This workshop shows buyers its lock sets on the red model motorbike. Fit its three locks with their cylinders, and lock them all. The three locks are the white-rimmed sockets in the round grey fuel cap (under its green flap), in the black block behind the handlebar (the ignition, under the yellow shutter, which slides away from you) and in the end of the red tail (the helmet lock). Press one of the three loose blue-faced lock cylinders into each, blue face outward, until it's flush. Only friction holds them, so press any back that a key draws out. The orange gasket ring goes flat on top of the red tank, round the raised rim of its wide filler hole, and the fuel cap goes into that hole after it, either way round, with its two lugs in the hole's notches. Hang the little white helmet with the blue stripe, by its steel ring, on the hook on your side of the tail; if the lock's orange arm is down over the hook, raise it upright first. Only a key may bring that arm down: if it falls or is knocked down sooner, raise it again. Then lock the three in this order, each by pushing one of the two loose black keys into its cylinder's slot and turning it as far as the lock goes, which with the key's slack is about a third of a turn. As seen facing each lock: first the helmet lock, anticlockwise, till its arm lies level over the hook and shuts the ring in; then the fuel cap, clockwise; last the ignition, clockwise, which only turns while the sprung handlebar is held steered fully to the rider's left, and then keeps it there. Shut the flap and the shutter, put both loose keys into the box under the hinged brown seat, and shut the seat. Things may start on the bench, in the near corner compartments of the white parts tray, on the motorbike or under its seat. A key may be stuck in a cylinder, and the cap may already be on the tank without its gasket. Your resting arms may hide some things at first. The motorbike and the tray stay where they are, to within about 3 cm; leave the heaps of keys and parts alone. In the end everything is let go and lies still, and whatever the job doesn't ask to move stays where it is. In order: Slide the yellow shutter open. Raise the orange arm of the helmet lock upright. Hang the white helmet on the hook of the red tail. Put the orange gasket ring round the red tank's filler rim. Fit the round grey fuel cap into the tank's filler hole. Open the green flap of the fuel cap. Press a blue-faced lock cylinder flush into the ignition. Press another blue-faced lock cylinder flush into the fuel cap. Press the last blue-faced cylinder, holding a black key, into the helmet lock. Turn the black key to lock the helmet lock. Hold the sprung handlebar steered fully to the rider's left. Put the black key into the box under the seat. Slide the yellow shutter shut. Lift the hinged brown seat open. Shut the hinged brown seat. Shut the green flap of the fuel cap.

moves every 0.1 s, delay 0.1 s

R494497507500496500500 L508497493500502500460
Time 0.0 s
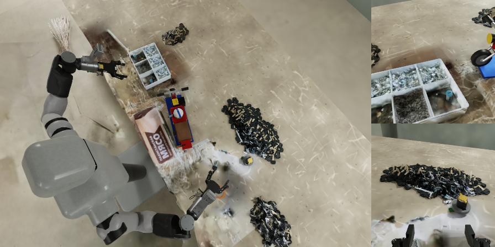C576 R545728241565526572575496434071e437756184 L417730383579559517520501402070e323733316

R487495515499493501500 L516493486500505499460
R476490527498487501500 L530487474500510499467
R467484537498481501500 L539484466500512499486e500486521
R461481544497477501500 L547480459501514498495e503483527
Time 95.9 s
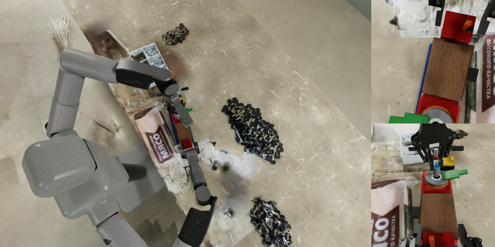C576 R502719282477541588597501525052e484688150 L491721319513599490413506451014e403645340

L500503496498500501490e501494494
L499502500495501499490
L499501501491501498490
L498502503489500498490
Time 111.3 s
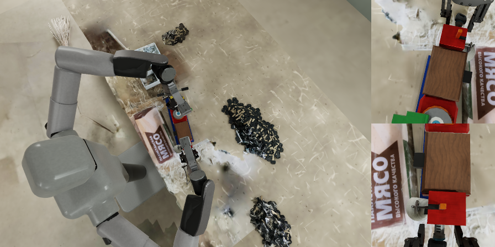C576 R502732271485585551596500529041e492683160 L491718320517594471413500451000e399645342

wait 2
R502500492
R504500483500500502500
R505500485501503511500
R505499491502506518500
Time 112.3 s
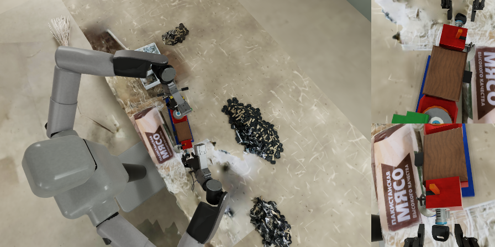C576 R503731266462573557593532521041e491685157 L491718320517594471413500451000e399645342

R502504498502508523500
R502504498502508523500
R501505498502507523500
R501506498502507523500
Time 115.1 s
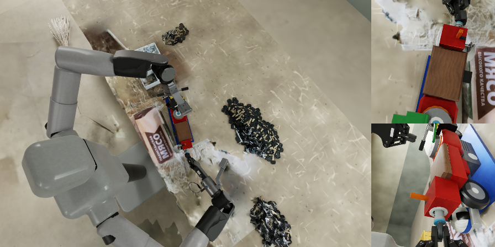C576 R501732267440515578534594508007e491694160 L491718320517594471413500451000e399645342

R498499506
R498499506
R498498507
R497498506
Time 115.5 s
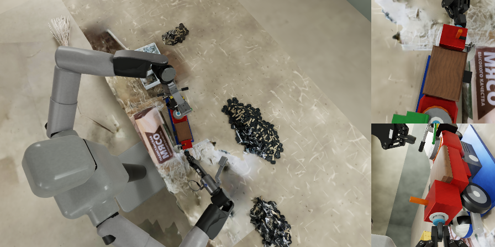C576 R501732270440515578533594508007e492695161 L491718320517594471413500451000e399645342

R497498506
R496497507
R497497506
R498498503
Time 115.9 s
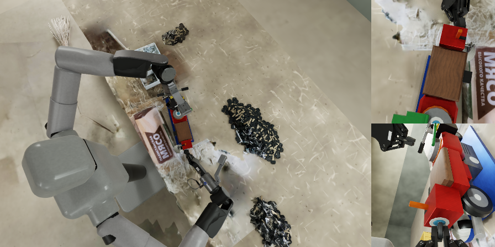C576 R500732271440516578534594507007e492695161 L491718320517594471413500451000e399645342

R498498503
R498498503
R498498503
R498498503
R498498503
R498498503
R498498503
R498498503
R498498503
R498498503
R498498503
R498498503
R498498503
R498498503
R499499502502500496494
R500500500503500493494
R500500500504500487494
R500500501505500483494
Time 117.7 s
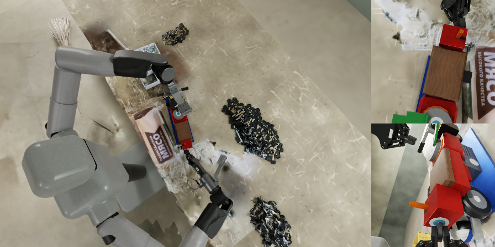C576 R500732271441518579540591510007e492694160 L491718320517594471413500451000e399645342

R500499500505500481494
R499499500505500481494
R499499500505500481494
R499499500506500481494
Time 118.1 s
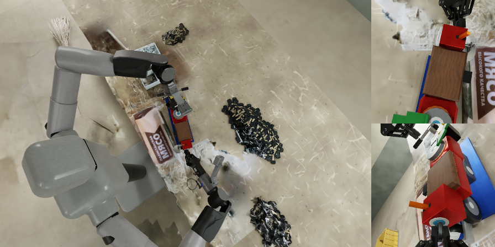C576 R501733271448527581563576515007e489693156 L491718320517594471413500451000e399645342

R499499500506499482494
R499499500505499482494
R499498500505500482494
R499498500505500482494
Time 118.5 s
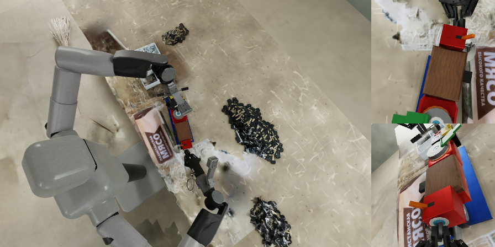C576 R501733271456535583581554521007e486691152 L491718320517594471413500451000e399645342

R499499500505500481494
R498499500505500481494
R498498500505500482494
R498498500505500482494
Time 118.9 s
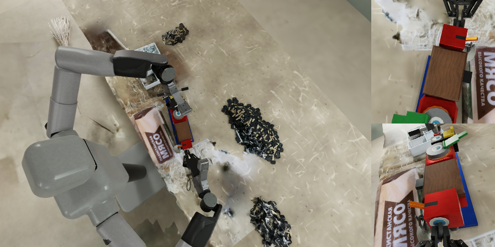C576 R502733272467540586593528523007e482689148 L491718320517594471413500451000e399645342

R498498500506499482494
R498499500506499482494
R498499500505500483494
R498499500505500483494
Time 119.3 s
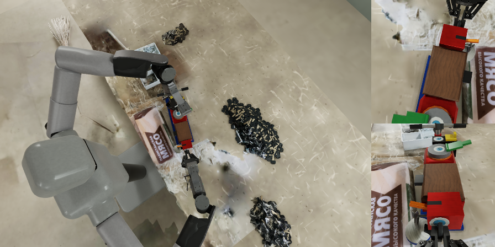C576 R502733272478541589597500524007e479688144 L491718320517594471413500451000e399645342

R497498500506500482494
R497498500506500482494
R497499500505499483494
R497499500505499483494
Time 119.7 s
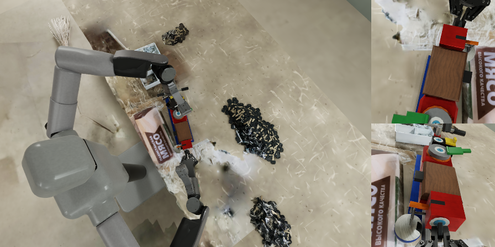C576 R503733272490539592593471523007e475687141 L491718320517594471413500451000e399645342

R497499500505500482494
R497499500505500482494
R497499500506499483494
R497499500506499483494
